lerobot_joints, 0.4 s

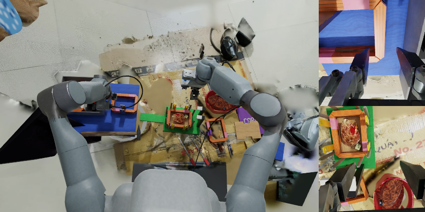R joints 27 69 -94 61 44 -29 -52, 583 -133 271, 0 9 -100, 100 -5 0, 64. L joints -40 -67 139 -76 25 -17 5, 551 312 208, 20 0 -98, 2 100 0, 37. Camera 71 31 1518, 33 1 -95, 6 -100 1
{"right_j1.pos": 27.4, "right_j2.pos": 68.9, "right_j3.pos": -93.7, "right_j4.pos": 60.5, "right_j5.pos": 44.3, "right_j6.pos": -28.6, "right_j7.pos": -52.2, "right_grip.pos": 63, "left_j1.pos": -40.3, "left_j2.pos": -67.4, "left_j3.pos": 138.8, "left_j4.pos": -75.8, "left_j5.pos": 24.5, "left_j6.pos": -17.3, "left_j7.pos": 5.3, "left_grip.pos": 37}

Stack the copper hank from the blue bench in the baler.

{"right_j1.pos": 27.4, "right_j2.pos": 68.9, "right_j3.pos": -93.7, "right_j4.pos": 60.5, "right_j5.pos": 44.3, "right_j6.pos": -28.6, "right_j7.pos": -52.2, "right_grip.pos": 62, "left_j1.pos": -33.6, "left_j2.pos": -68.9, "left_j3.pos": 137.7, "left_j4.pos": -69.3, "left_j5.pos": 24.4, "left_j6.pos": -16.9, "left_j7.pos": 3.8, "left_grip.pos": 38}
